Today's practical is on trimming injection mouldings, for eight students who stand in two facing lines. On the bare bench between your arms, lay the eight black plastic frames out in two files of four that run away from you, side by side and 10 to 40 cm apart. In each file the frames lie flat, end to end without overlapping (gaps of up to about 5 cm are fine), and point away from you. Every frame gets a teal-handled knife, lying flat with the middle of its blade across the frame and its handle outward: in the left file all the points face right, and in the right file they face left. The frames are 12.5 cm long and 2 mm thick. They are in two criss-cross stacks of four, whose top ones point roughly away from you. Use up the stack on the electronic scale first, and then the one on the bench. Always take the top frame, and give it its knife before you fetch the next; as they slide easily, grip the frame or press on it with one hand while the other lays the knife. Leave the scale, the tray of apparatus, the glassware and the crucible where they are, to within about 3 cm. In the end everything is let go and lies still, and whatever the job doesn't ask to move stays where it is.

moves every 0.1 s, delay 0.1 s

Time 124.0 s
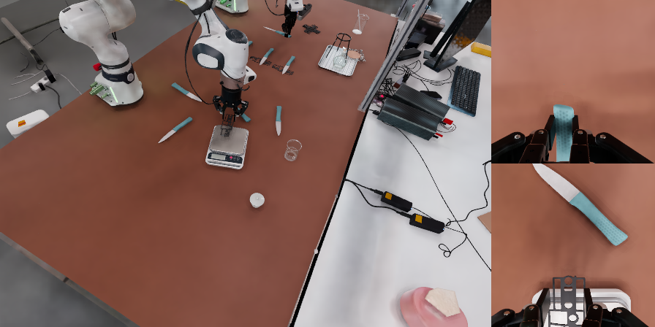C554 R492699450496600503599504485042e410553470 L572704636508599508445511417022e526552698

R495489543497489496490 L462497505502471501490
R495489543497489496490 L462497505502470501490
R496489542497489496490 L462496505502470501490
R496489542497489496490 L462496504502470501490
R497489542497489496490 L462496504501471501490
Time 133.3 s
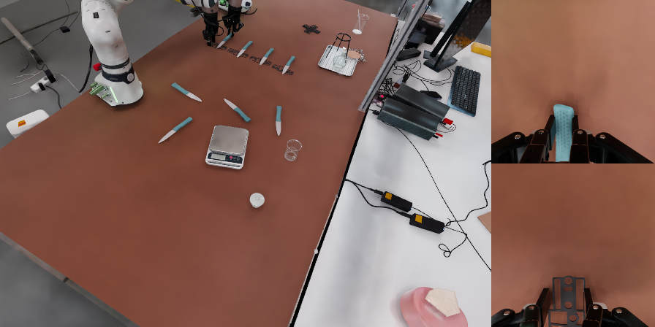C554 R462714616500600500546500589042e434578525 L489712639489599507588513454022e501548695

L494505495
L496503496
L497502497
L497502498
L497502499
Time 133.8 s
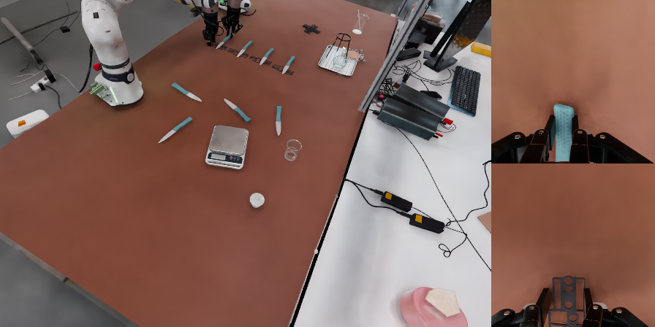C554 R462714616500600500546500589042e434578525 L488713638489599507588513454022e502549693

L497502499
L498502500
L499502502
L499502502
L499502503
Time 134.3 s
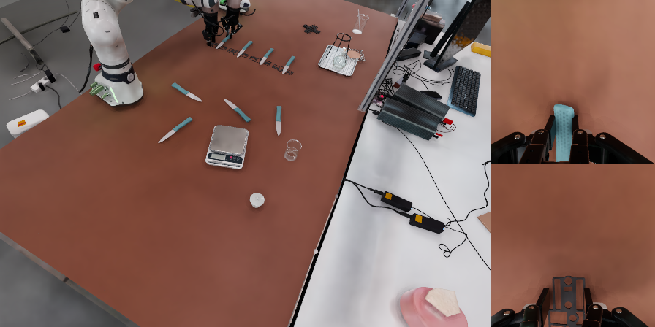C554 R462714616500600500546500589042e434578525 L487713637490599505589512455022e502549693

L499502503
L499502503
L499502503
L499502503
L499499503501500500524
R499500500 L499496503501500500524
